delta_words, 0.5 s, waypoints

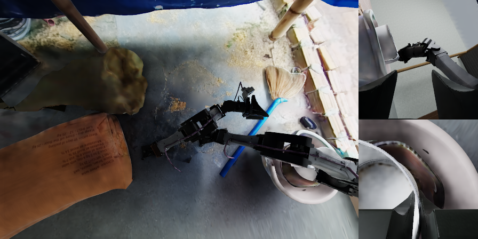R 722 561 -224, 52 65 -56, -66 -12 -74, 6. L 456 543 98, 92 -35 -17, -34 -93 9, 56. Camera 784, 6 99 14, 100 -6 0

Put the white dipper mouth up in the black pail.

R left 10 up 3 near 13 tipnear 5 cw 4 tipleft 2 close 6 L right 0 close 1
